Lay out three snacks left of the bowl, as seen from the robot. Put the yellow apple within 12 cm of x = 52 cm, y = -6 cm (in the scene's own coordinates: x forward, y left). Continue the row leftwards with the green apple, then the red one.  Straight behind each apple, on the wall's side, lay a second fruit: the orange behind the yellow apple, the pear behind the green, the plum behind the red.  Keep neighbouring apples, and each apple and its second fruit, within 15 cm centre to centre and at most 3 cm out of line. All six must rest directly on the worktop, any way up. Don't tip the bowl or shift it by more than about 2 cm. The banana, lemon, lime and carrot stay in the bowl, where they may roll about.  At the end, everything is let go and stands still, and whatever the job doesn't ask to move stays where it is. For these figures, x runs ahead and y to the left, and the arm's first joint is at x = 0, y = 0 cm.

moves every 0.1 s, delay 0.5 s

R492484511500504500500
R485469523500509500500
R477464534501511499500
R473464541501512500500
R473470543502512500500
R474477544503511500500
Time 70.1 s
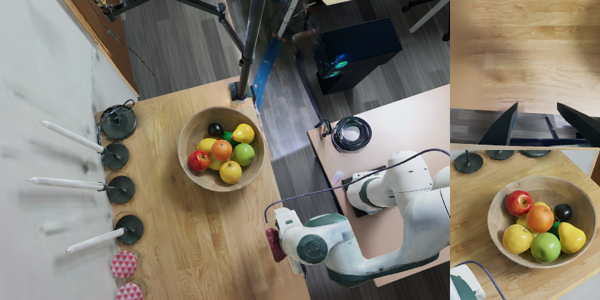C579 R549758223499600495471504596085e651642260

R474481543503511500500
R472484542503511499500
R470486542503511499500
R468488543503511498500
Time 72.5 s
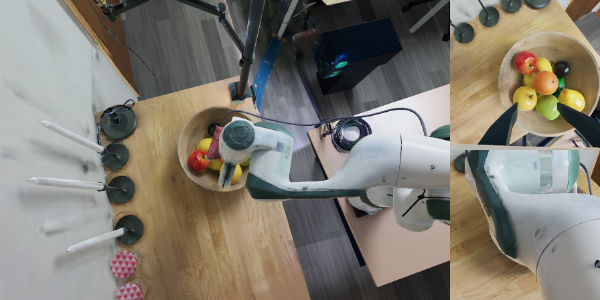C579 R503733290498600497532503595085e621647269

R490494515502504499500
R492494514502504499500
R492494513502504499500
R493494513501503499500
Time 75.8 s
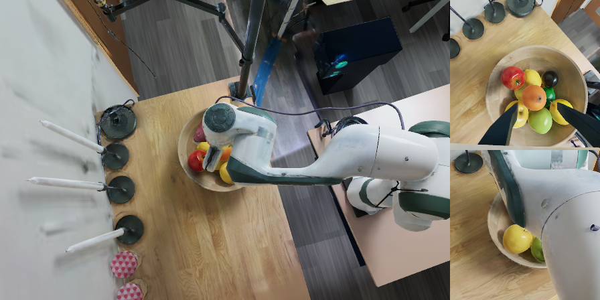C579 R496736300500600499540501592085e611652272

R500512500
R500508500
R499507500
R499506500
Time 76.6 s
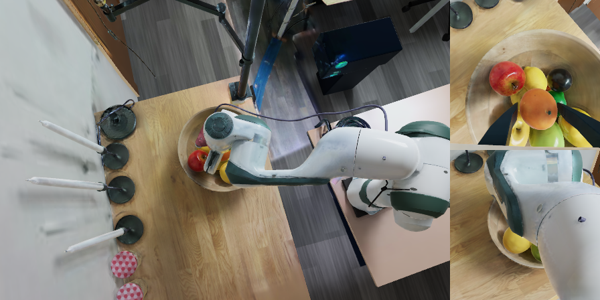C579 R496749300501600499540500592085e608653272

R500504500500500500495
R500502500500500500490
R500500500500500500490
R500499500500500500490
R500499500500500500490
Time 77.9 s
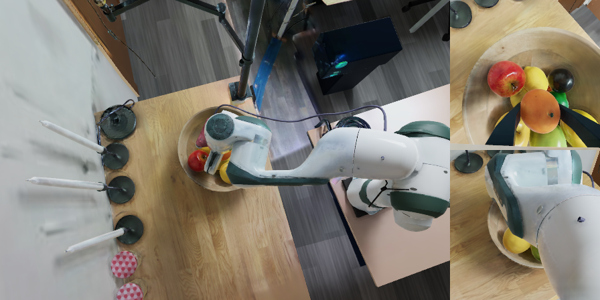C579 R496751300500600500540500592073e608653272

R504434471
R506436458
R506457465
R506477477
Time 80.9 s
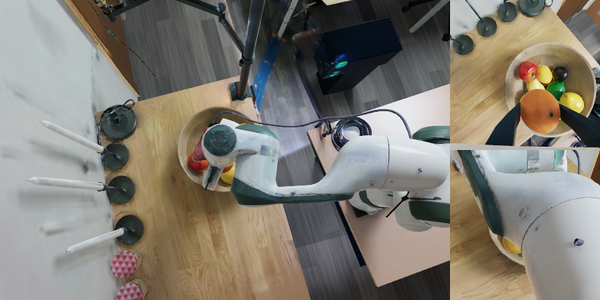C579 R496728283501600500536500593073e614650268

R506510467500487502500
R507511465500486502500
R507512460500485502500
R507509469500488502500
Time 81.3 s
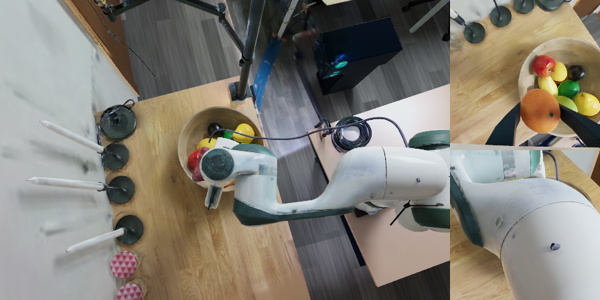C579 R496731271502600500526500597073e614649265

R507512468500488502500
R507516468499486502500
R506520464499485502500
R506517472500488502500
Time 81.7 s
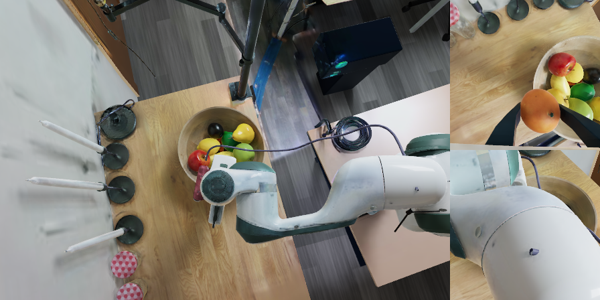C579 R496734261502600500516500599073e614649264

R505523474500488501500
R504530475500486501500
R503537474499485501500
R502530481499488501500
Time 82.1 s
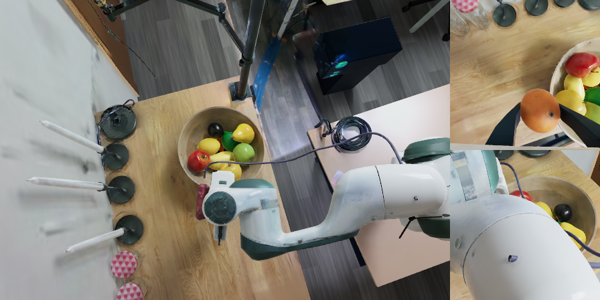C579 R497737250501600500505500600073e614649262

R503534485499490501500
R502535490500491502500
R503536492500491502500
R504534493499492502500
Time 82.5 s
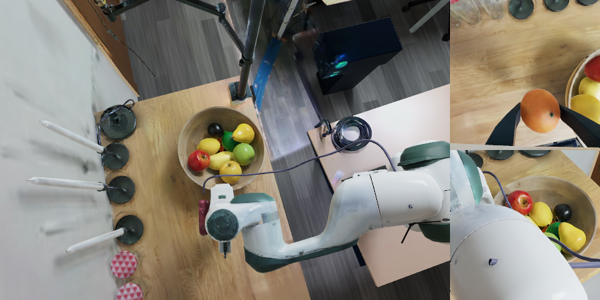C579 R498743241502600500494500600073e613650260

R504524495499493501500
R503519497499495501500
R503515499499497502500
R502514499499497502500
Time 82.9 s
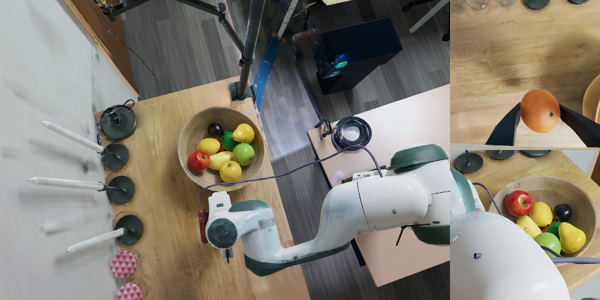C579 R498753236502600500485500599073e610652259

R503514499500497502500
R504512499500497502500
R503512499
R504511499
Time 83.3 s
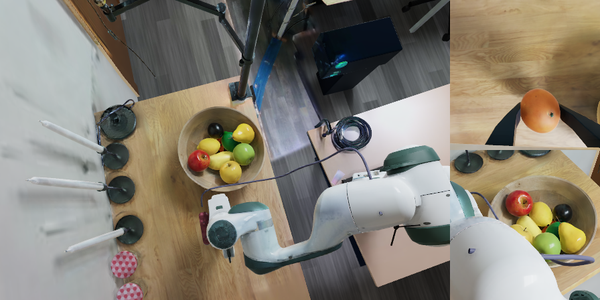C579 R498762235502600500481500598073e607654258

R504511499
R504509499
R503507499
R503505500
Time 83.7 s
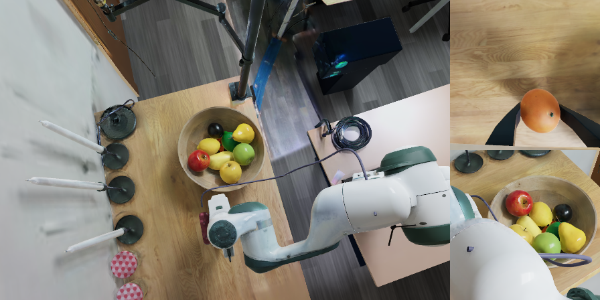C579 R498764235502600500480500598073e606654258

R503504500
R503503500
R503503500
R503503500499499501514
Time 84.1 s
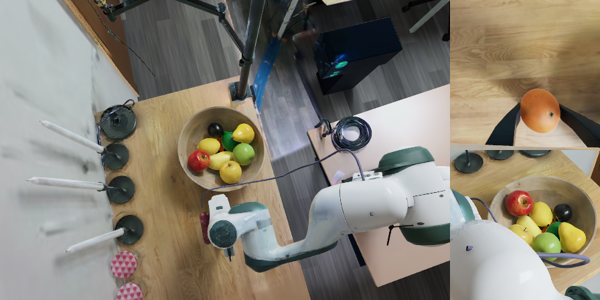C579 R498767235501600500480500598073e605655258

R504502500499499501512
R504501500499499501507
R503499500
R503498501
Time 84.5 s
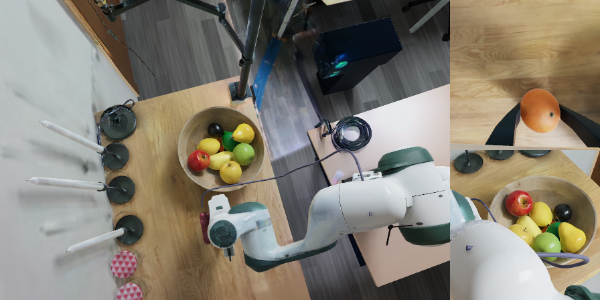C579 R498767235501600500480500598073e605655258

R503496501
R503496501
R502496501
R502498500
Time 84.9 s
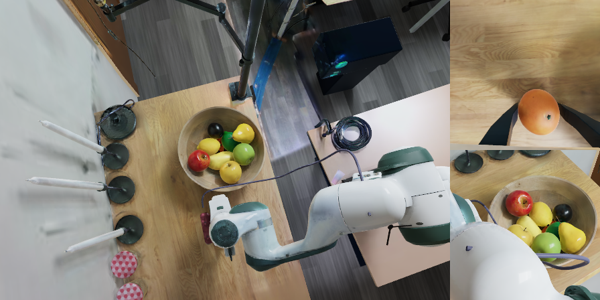C579 R498769235500600500479500598083e605655258

hold
hold
hold
hold
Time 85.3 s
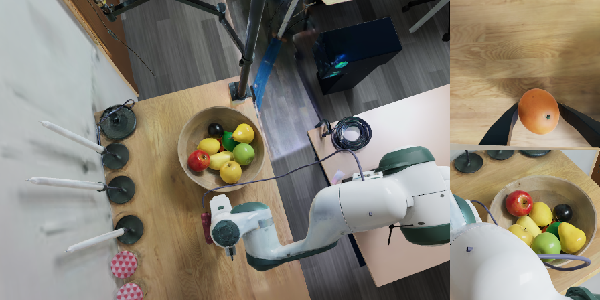C579 R499768235500600500478500598083e605654258

hold
hold
hold
hold
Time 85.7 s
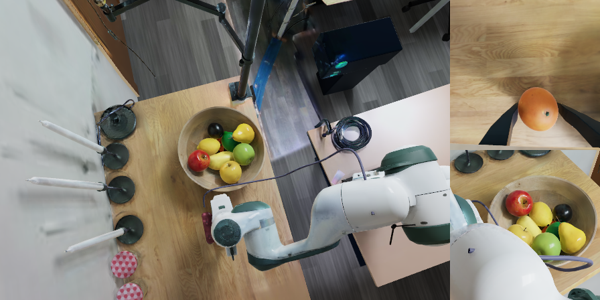C579 R499768235500600500478500598083e607654258

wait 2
R499478499
R499456499
R500435502499498498500
R501422505498495498500
R504422517496492497500
R506429528495491497500
R507450538495491496500
R506468544495492496500
R506481544496492496500
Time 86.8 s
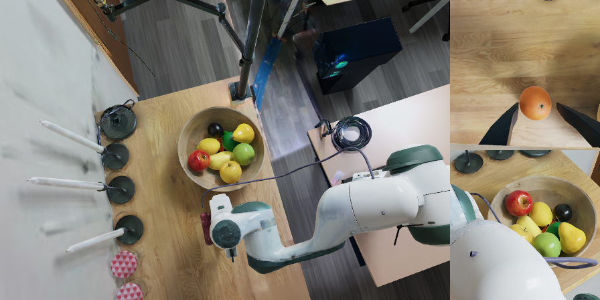C579 R499755235500600500477501597083e610652259

R506491544496492496500
R507495543496493496500
R507495543496493497500
R508495544496493497500
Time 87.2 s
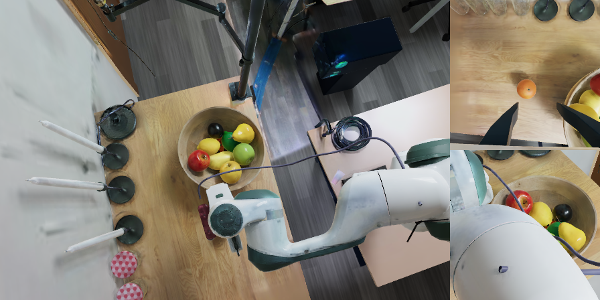C579 R501737243502600496468505595083e616648261

R508495545496493497500
R508494545496493497500
R508494545495493497500
R507495544495492497500
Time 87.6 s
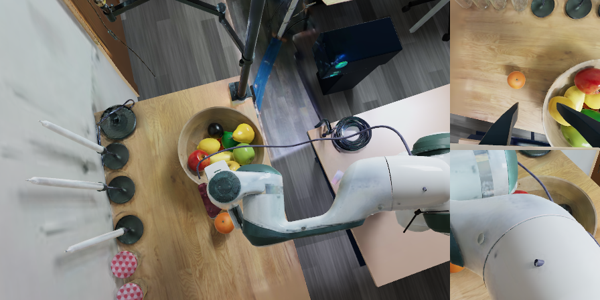C579 R503734258506600493460509591083e618648264

R506496544495492497500
R504497545496493496500
R502499545496493496500
R500500545496493496500
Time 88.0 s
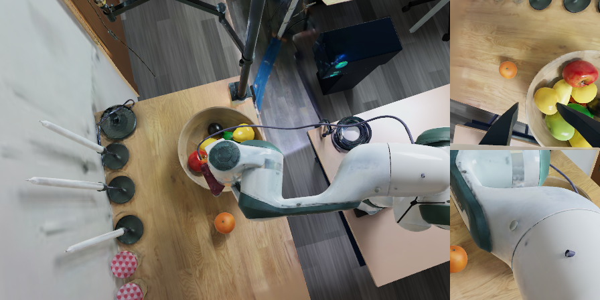C579 R505734273509599490453513587083e618648267

R499501546495493496500
R499502546495493496500
R499501544496493496500
R497501532497495497500
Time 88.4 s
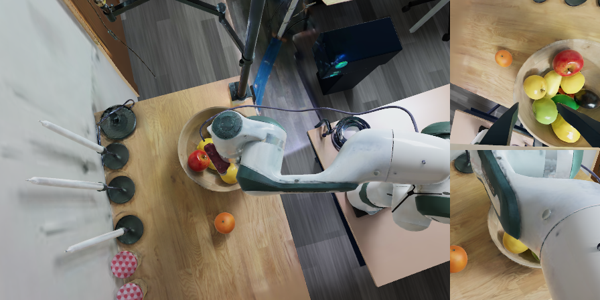C579 R510733289513598487446518582083e617649271

R496501527497496497500
R496500522497496498500
R496500521497497498500
R496500520498498498500
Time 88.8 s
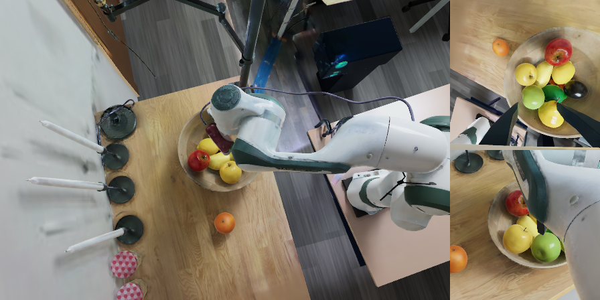C579 R512733303516597484440522577083e614650275

R497500518498498498500
R496500515498498498500
R496500512498499498500
R496500512
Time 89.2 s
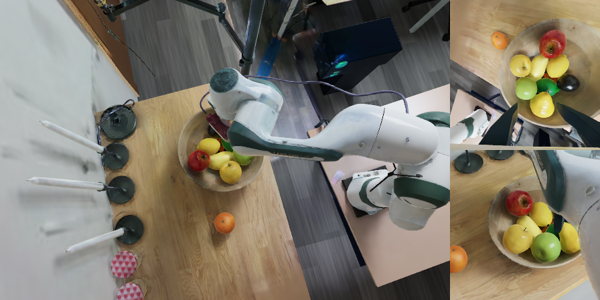C579 R513733310518597483436525573083e612652278

R496500512499499498500
R497500512
R496501509
R496501506
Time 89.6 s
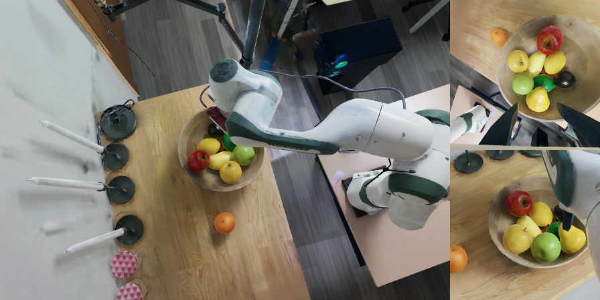C579 R513733315519597482435526571083e610653279

R496501504
R496500503
R496500503
R496500503
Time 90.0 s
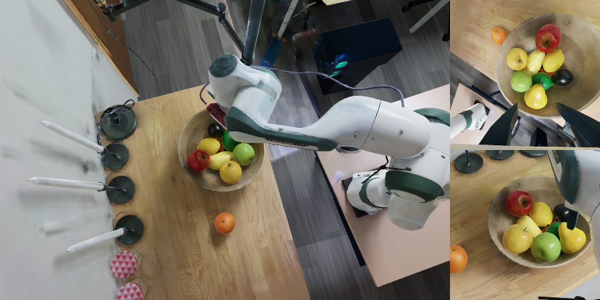C579 R513733317520596482434526570083e609654280

R496501503
R497501502
R498501500
hold
R500499498
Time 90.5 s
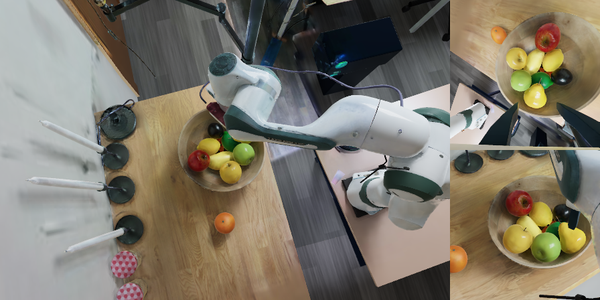C579 R513733318520596482434527570083e609655281

R501499498
hold
hold
hold
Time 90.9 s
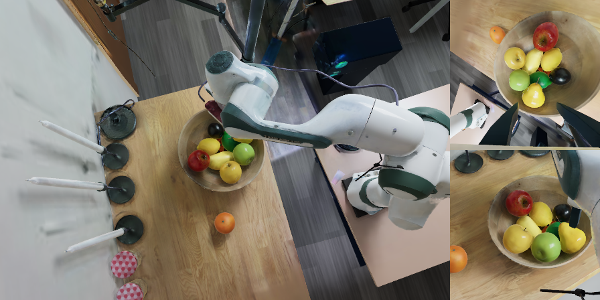C579 R512733319521596482435528570083e607656281

hold
hold
hold
R504511497
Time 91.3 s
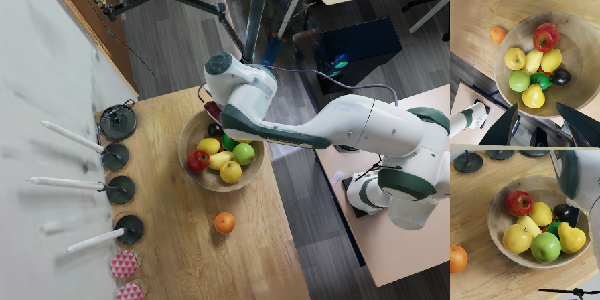C579 R512733318521596482435528570083e606656281

R506523495
R508534493
R509541492
R510540491
R511536491
R509527492
R508520493
R506512494
R505507495
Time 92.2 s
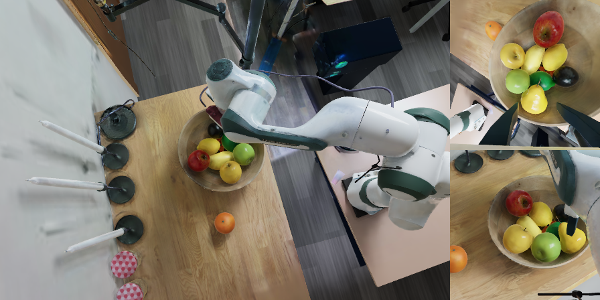C579 R514742317522596481435529570083e606656281

R503503496
R502501496
R502500496
R502500496
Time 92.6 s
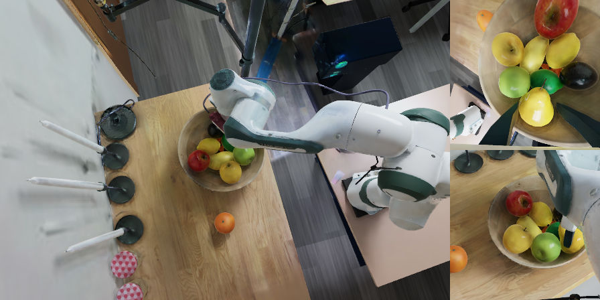C579 R516752316523596481435529571083e606656281

R502500496
R502500497
R502500497500499501495
R501500498499499500495
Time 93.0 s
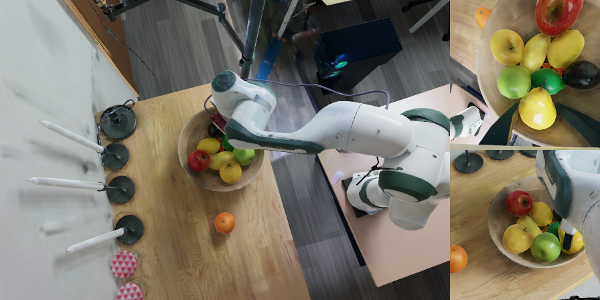C579 R516753316523596481435529571083e607656280

R500500499499499500490
R499501501500500500490
R499501501500500500490
R499501501500500500490
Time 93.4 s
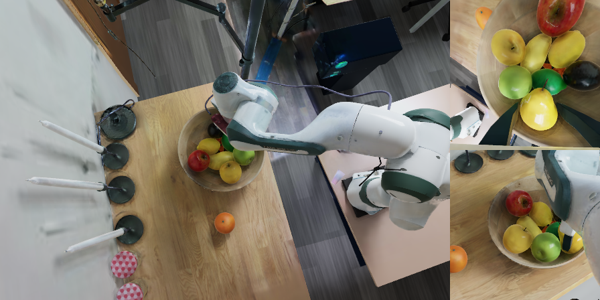C579 R517753315521596482435528571083e608655280

R499501501500500500490
R499501501500500500495
R499501501500500500495
R499488501500500500495
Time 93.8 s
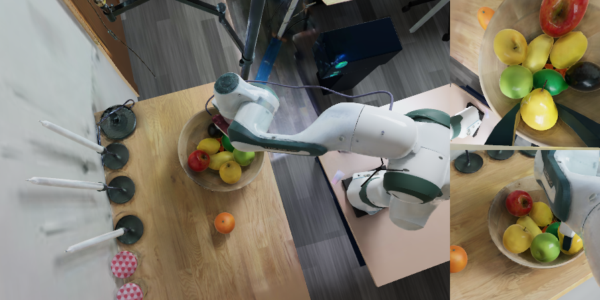C579 R517753314521596482434528570074e608654280

R499475501500500500505
R499453495
R499435489
R498429474
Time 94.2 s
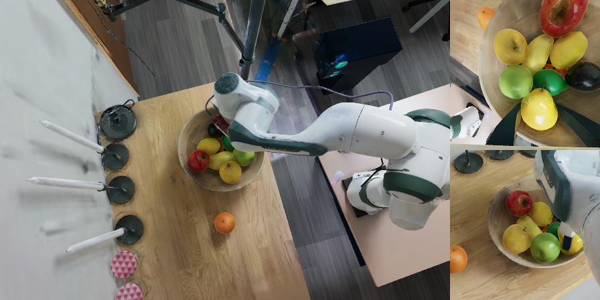C579 R517753314521596482434528570072e609654280

R497432461
R498454468
R498476479501502498500
R500493492500503497500
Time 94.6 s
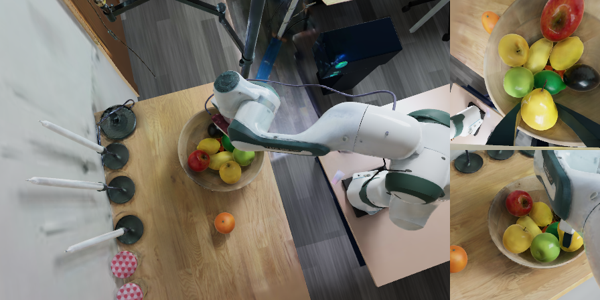C579 R517745313521596481433528569072e611653279

R500501501500503497500
R500502503500503497500
R499501503500503497500
R498500502500503498500
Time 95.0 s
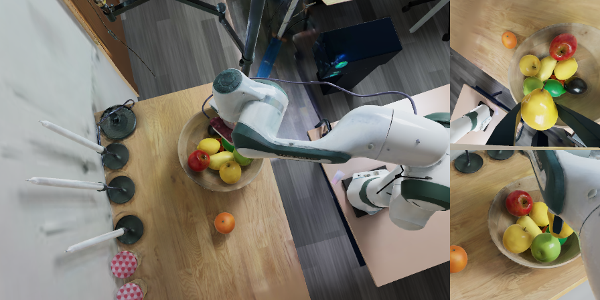C579 R516728303519596482432526568072e615650276

R497499501
R496498500
R497498499
R498498499
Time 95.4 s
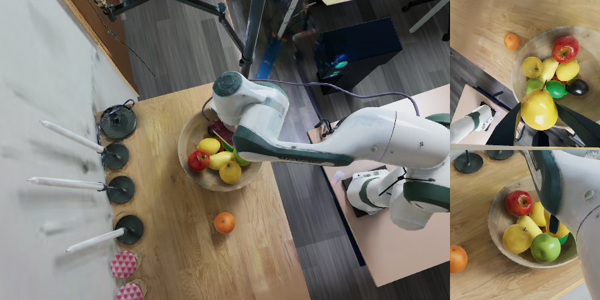C579 R517728303521596481433528569072e615650275

hold
hold
hold
hold
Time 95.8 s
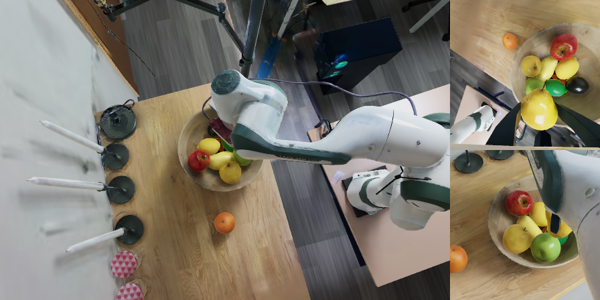C579 R516728304521596481434528570072e614651276

R500502485501501501500
R499503470502502501500
R498505457503502502500
R499506450504503503500
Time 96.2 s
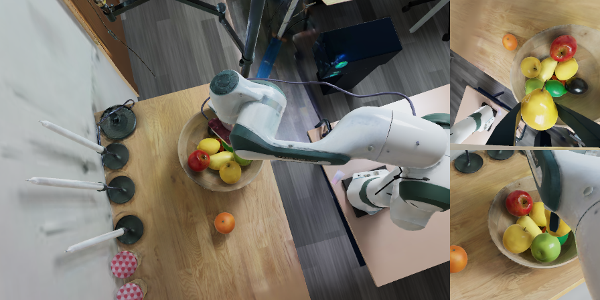C579 R516728304521596481434528570072e614651275

R502505448504503504500
R506503449504503505500
R508502451504503505500
R509502453504504505500
R509503453504504505500
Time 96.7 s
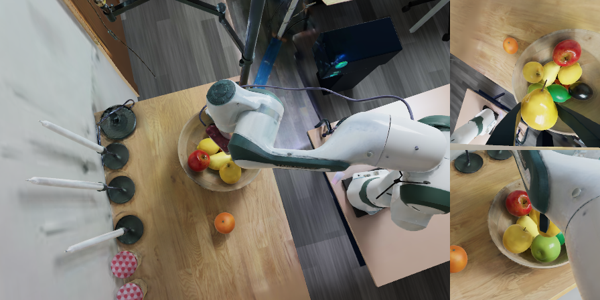C579 R513729296521596482436528572072e614650274

R508504454504504505500
R507504454504503505500
R506504454504503504500
R506504455504503504500
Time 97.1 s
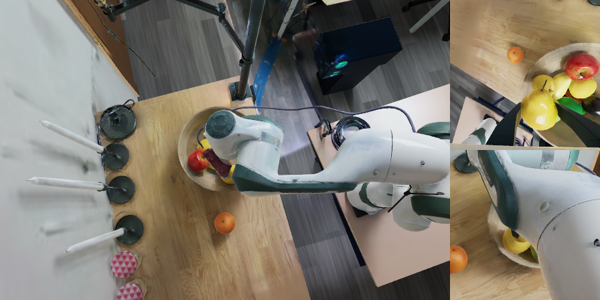C579 R511730278518597484439524575072e617648269

R505504455505503505500
R505505456505503505500
R506504457506503505500
R506504458506503505500
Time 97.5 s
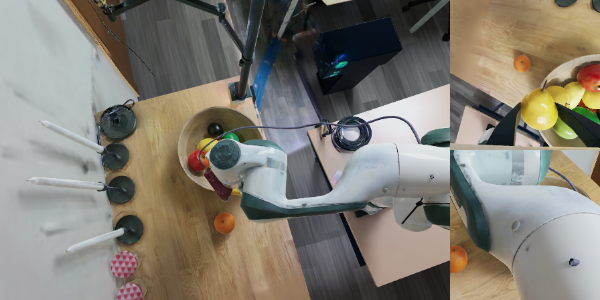C579 R511731263515598486441520578072e620647266

R505504460507502505500
R504505461507502505500
R503506462508502505500
R502508463508502505500
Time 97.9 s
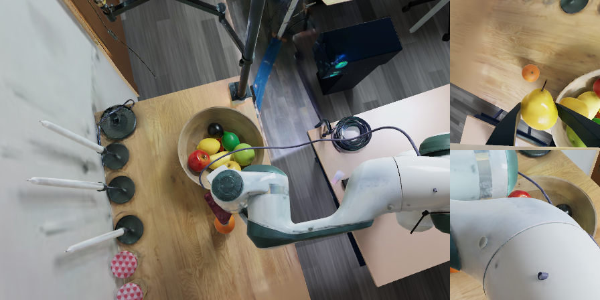C579 R510732249513598486444518581072e620647263

R500515464508502506500
R498522465508502506500
R497527466508502505500
R497534471507502505500
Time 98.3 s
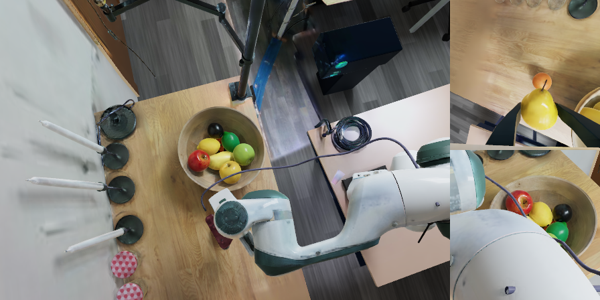C579 R510733232510599488448515584072e621647260

R496539475507501505500
R496542479507501505500
R497546486507501505500
R498545491506500505500
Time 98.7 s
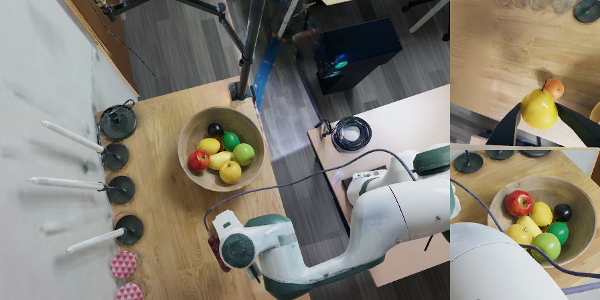C579 R511737218507599492452511587072e619647257

R499540496505499504500
R499534499504499504500
R499520501504498504500
R500516502504498504500
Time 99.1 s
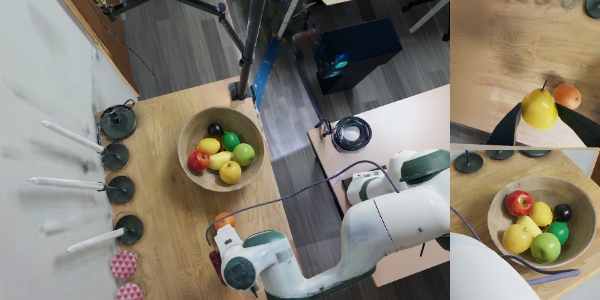C579 R510749209505600495455506589072e615650255

R501513502504497504500
R501513503503497504500
R501513503503497504500
R501512503503497504500
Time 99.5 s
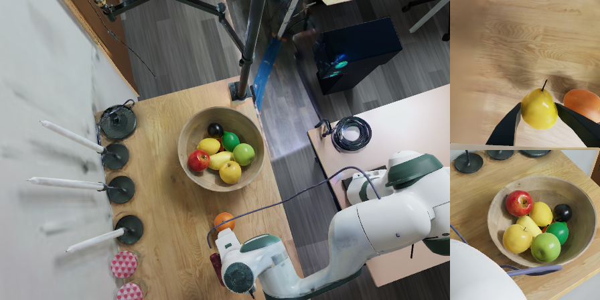C579 R509759207504600496457505590072e611652253

R501512504504497504500
R501511504504497504500
R501510504503497504500
R501508503503497504500
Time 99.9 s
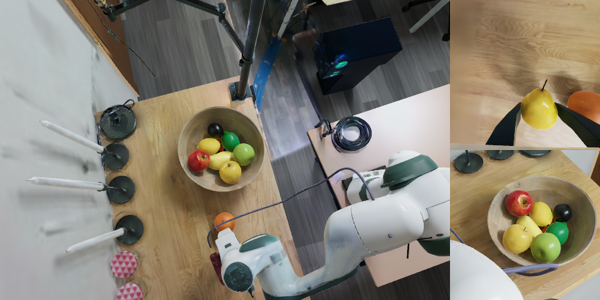C579 R509763207504600497457505590072e609653253

R501508503503497504500
R502508504503497503500
R502508504503497503500
R502508504503497503500
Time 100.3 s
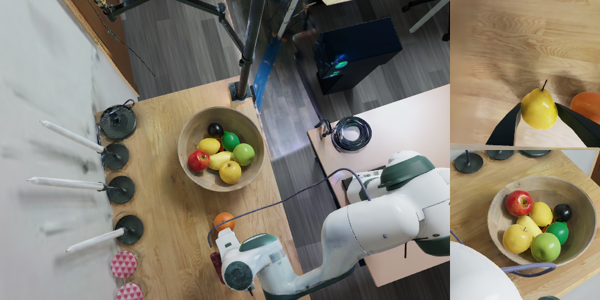C579 R509766207504600497457504590072e608654253

R502508504503497503500
R502508504503497503514
R502508504503497503512
R502507503503498503507
R502503501502498502500
R501497499
